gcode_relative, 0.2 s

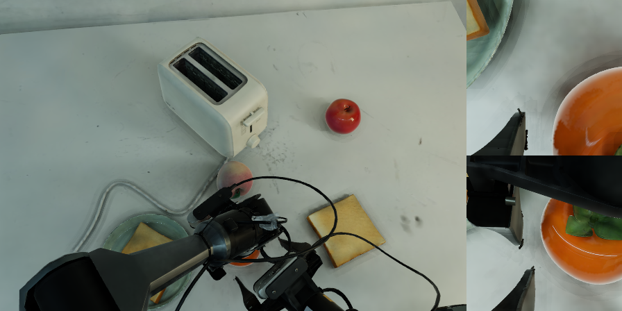R 156 -21 60, 68 46 -57, 58 -82 3, 99. L 200 25 30, 9 10 -99, 57 -82 -3, 99. Camera 24 47 767, 45 -5 -89, -10 -99 0

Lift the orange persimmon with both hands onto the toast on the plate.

T1 G91 G1 X7.4 Y5.7 Z-5.2 A0.0 B0.0 C0.0 S99.8
T2 G91 G1 X4.6 Y3.0 Z-0.3 A-2.2 B3.0 C0.1 S99.6
